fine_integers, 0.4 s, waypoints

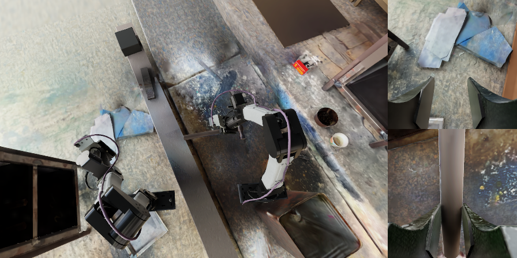R 316 -128 340, -7 54 -84, 100 8 -4, 28. L 242 471 432, 69 50 -52, 58 -82 -3, 48. Camera 40 44 1271, 31 -1 -95, -9 -100 -1
31604,-12788,33966,-18110,-19390,-4936,2786,24229,47071,43246,-23814,-7389,-13223,4814

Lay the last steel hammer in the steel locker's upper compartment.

31361,-10735,38333,-16663,-20017,-5246,0,28042,41626,45343,-24970,-3920,-15436,4796
